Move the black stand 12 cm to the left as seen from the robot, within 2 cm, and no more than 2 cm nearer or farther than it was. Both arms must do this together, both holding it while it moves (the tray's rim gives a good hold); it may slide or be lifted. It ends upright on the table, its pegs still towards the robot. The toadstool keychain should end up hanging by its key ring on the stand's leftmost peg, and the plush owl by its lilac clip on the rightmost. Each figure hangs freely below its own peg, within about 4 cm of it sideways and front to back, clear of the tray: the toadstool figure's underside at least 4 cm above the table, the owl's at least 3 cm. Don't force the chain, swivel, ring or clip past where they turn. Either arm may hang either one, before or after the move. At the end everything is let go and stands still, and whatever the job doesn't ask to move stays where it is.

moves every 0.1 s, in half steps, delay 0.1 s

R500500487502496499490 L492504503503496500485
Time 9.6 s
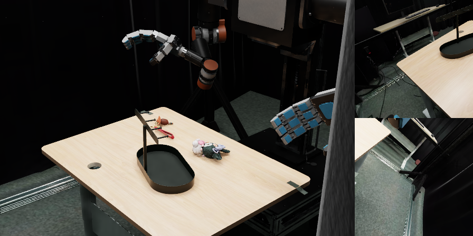C524 R467676796442564450565500424142e528667854 L604675597432538437432500574145e676658619

R499498476502492499490 L483506508506494501486
R499496473503490500500 L482506509507494499500e516498501
R499498473504490499500e521498504 L482506509507494499500e523494497
R499498473503490498500e525498503 L485510509507494499500
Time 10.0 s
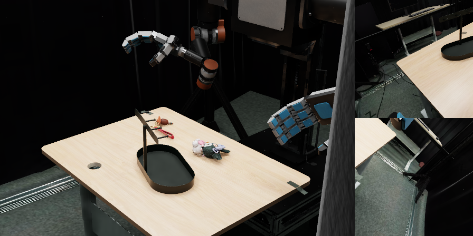C524 R466676791446566448570501428128e527668854 L600676598435541436429496570126e676658620

R499500476503492498500 L482508509507492499500
R499498476503490500500 L482508509507494499500
R499498476503490500491 L482506509506494501490e505502504
R498498474503490498491 L482506509506492501490e508502504
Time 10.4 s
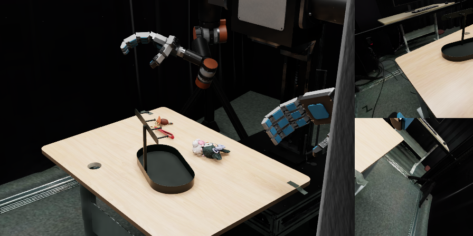C524 R466676785450568446575502434127e529667854 L596677600438544435425493566125e676659621

R499496473503490498500e503500500 L485508509507494499500
R499496473503490500500e503500498 L482508509508494501500
R498498474502492499500 L480508510508492501500
R498498474503492498500 L482508509507492499500
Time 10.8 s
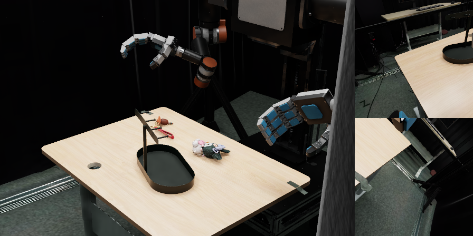C524 R466675779455570444580502439118e528667854 L593679602442548434422489561115e675660623

R499498476504490499500 L483506508506494501500
R499498476503490500491 L482506509506494501490
R499498473502490499491 L482506509507494499490
R499496473503490498500 L482506509507494499500
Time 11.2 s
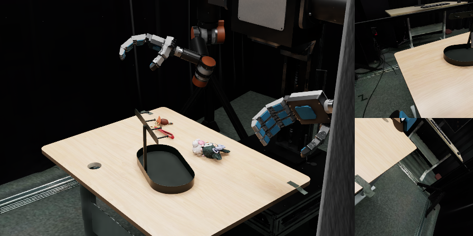C524 R466675774460571443584503445112e526668854 L589681604446551434418486556108e673662626

R499496473504490499500 L482506509507492502500
R498498471503490500500 L482506509507492502500
R496498472502492499500 L482508509507494499500
R499498476502492499500 L482508509507494499500
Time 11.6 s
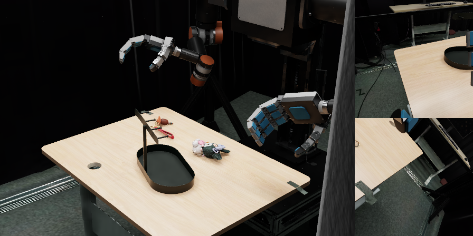C524 R466675768465573442588503452107e524668854 L585682606449555434415483551103e671664629

R499496476503490500491 L482506509507494499490
R498498474504490499491 L482506509507494499490
R499498473503490498500 L482506509506492501500
R499496473502490499500 L482506509506492501500
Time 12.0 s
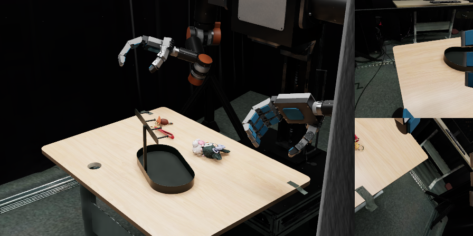C524 R465675762470575441591503458097e521668853 L581684607453559434413481545091e668665632

R499496473503490500500 L482508509508494501500
R499498473504490499500 L480508510508494501500
R499498476503492498500 L482506509507494499500
R499496476502492499491 L483506508506494501490
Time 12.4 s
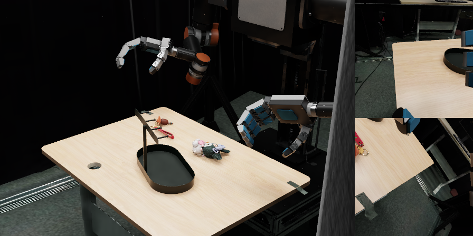C524 R465674756475577441594503465097e519668852 L577685609456562435411478539092e666667635

R498496474503490500491 L482506509506492501490
R496498472504490499500 L483508511507492499500
R499498473503490498500 L482506509507494499500
R499496473502490499500 L480506510507494499500
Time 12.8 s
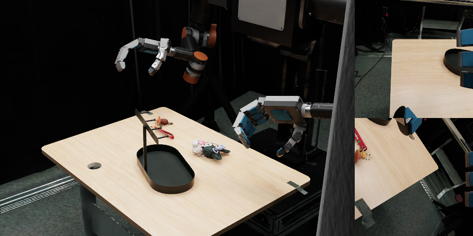C524 R465674751481579442596503472086e516668851 L574687611460565436409476533080e663668638

R498496474503490500500 L480506510508492501500
R499498476503492500500 L483506508507494502500
R498498474502492499491 L483508508506494501490
R498496471503490498491 L482508509507492499490
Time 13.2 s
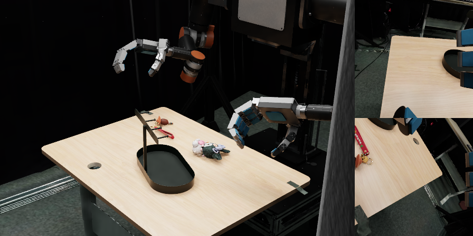C524 R465674745485580442598503479085e513668850 L570688613463569437407474527079e661668641

R499496473504490499500 L480506510507492499500
R498496474503490500500 L482506509507494499500
R498496474502490499500 L482506509508494501500
R499498473503490498500 L480506510508492501500
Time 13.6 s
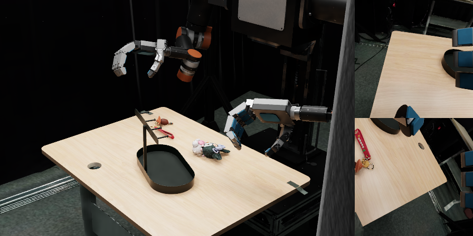C524 R465673739491582443599502487076e509668848 L566690615467572439406473520069e658669645

R499498476504492499500 L483506511506494501500
R499496476503492500491 L483506508506494501490
R499496473502490499491 L482508509507492499490
R496498472502490499500 L482508509507494499500
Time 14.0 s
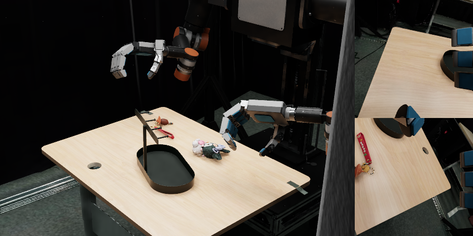C524 R465673733495583445600501494069e506667846 L562692616470575441405472513062e656669648

R496496472504490499500 L482506509507494499500
R499496473504490499500 L480506510507492499500
R499496473502492499500 L480506510507492502500
R496498475502492499500 L483506508507494502500
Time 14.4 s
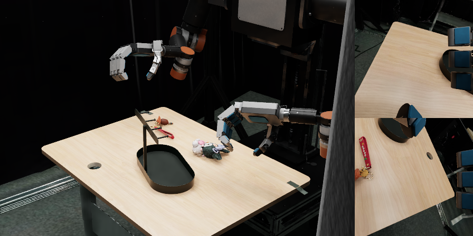C524 R465673727501585447600500501065e503667844 L558693618473578444404472506057e653670652

R498496474502490499492 L483508508507494499490
R498496474504490499492 L482506509507494499490
R498498474504490499500 L480506510507494499500
R499496473502490499500 L480506510507492499500
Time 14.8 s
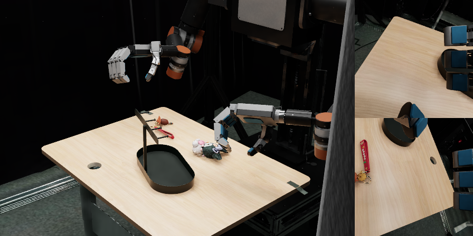C524 R464673722505586449600499509056e499666841 L554695620476581447404472500045e651669655

R498496471503492500500 L480506510506492501500
R496496472504492499500 L482508509507494502500
R499496476502490499500 L483506508508494501500
R499496476502490499490 L482506509507494499492
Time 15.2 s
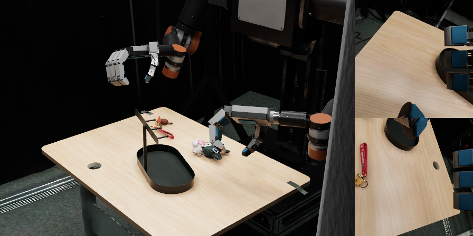C524 R464672716510587452599498516056e496665838 L550697622478584450404471493045e648669659

R498498474504492499490 L479506509506494501492
R496496472503492500500 L479506509507492499500
R498496471502490499500 L479508509507492499500
R499498473503490498500 L477508510506494501500
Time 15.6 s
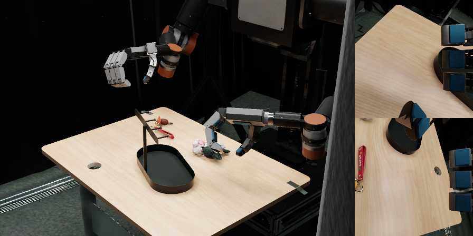C524 R464672710514588455597496523044e492663835 L546698624481587454405472486037e645668662

R499498473504490499500 L479508512508494501500
R498496474503490500500 L482506509508494501500e501500502
R498496474502492499492 L481506508506492501494e504500499
R498498474503492498492 L479508509504494499494
